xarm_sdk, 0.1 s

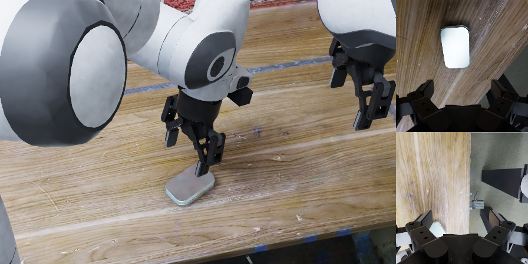R 334 -246 313, 0 2 -100, -100 1 0, 85. L 438 -13 123, -14 24 -96, -90 -43 3, 85. Camera -149 97 859, 65 -15 -74, -22 -97 0
right.set_servo_cartesian([334.0, -245.6, 313.2, -179.9, 1.2, -90.8])
right.set_gripper_position(849)
left.set_servo_cartesian([438.1, -12.9, 123.3, 178.3, 16.2, -65.2])
left.set_gripper_position(849)

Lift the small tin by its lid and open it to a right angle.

left.set_servo_cartesian([454.4, -37.3, 88.9, 179.8, 19.8, -60.5])
